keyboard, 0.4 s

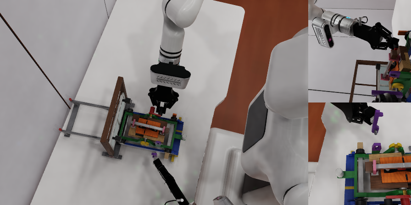R 22 866 325, -10 89 -45, -98 -1 20, 13. L 10 837 151, -54 -6 84, 0 100 7, 11. Camera 949, 0 93 37, 100 0 0

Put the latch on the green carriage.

R> x2 L> d3 w11 x11
